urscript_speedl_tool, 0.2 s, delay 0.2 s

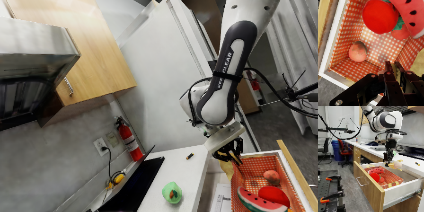R 168 374 494, 22 97 0, -97 22 11, 7. Camera 378, -4 8 100, 90 44 0

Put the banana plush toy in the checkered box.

speedl(in_tool([0.008, 0.014, 0.145, 0.01, 0.02, 0.00]), a=5)
rq_move(255)
